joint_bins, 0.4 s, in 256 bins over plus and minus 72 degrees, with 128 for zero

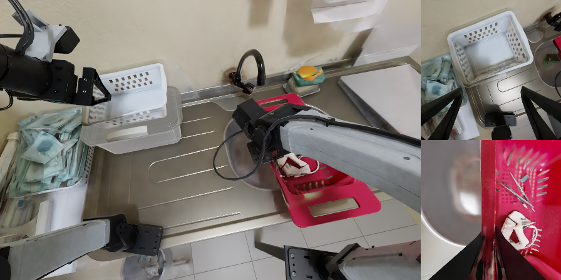R joints 39 100 67 -52 22 16, 288 -123 222, 29 -25 -93, 33 -88 34, 12. L joints 12 77 99 -85 5 12, 270 321 466, 47 1 -88, -1 -100 -2, 98. Camera 49 3 716, 47 11 -87, 13 -99 -6

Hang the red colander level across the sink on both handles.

125 139 139 132 128 124 0 128 128 128 128 128 128 255
